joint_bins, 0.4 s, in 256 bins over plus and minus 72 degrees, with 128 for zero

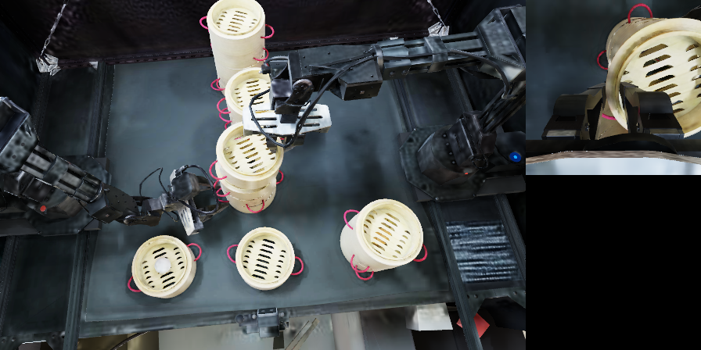R joints 0 6 -3 0 80 91, -6 -51 204, 0 10 -100, 0 100 10, 12. L joints -24 16 58 130 48 -166, -37 91 26, 25 -83 -51, 96 29 0, 42. Camera -290 -3 778, 37 -2 -93, -8 -100 -2

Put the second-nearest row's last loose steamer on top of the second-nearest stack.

128 132 125 128 130 128 0 128 128 128 128 128 128 0
